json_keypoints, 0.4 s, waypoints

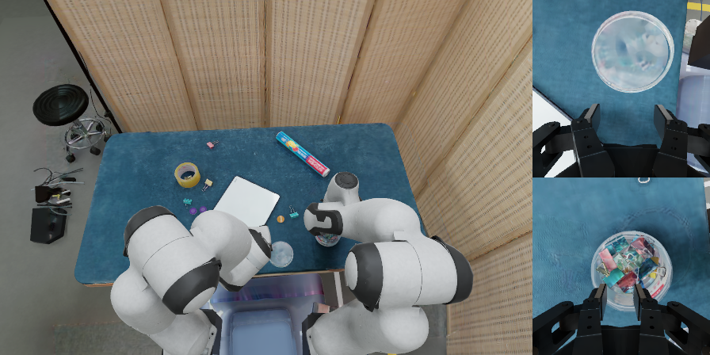R 383 -242 96, -1 0 -100, -98 21 0, 29. L 270 12 44, 6 -30 -95, -98 -21 1, 55. Camera -94 -7 1252, 50 1 -87, 3 -100 1
{"right": {"points": [384.0, -241.5, 215.7, 407.4, -247.1, 95.6, 359.4, -237.0, 95.8]}, "left": {"points": [263.0, 48.1, 158.1, 233.3, 3.8, 44.2, 306.8, 19.5, 43.7]}}

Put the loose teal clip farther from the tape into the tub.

{"right": {"points": [440.3, -140.1, 225.7, 465.4, -163.9, 105.8, 415.8, -117.0, 105.5]}, "left": {"points": [263.3, 48.1, 158.9, 234.2, 4.6, 44.6, 307.9, 20.0, 44.8]}}
